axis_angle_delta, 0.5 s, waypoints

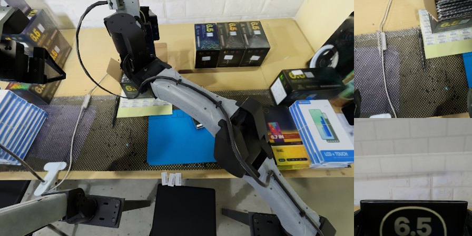R 519 178 296, 98 17 10, 17 -98 -5, 91. L 276 342 305, 48 0 -88, -2 -100 -1, 98. Camera 55 -4 547, 46 9 -88, 9 -99 -5

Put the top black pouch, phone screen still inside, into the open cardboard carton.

right position: -0.1 0.2 -7.4; rotation: -0.63 -0.64 -0.44 2.4; gripper: 7.9
left position: 0.0 0.0 0.0
